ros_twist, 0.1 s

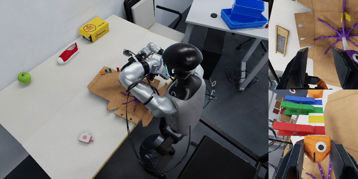R 367 -10 149, 29 90 -32, 39 -42 -82, 34. L 187 -55 184, 15 -18 -97, -20 96 -20, 37. Camera -145 516 958, 37 -46 -81, -78 -63 0

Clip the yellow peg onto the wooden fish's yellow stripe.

right_twist: {linear: {x: 0.000, y: 0.000, z: 0.000}, angular: {x: 0.00, y: 0.00, z: 0.00}}
right_gripper: {position: 0.020}
left_twist: {linear: {x: -0.045, y: 0.051, z: -0.096}, angular: {x: 0.20, y: -0.01, z: 0.19}}
left_gripper: {position: 0.038}
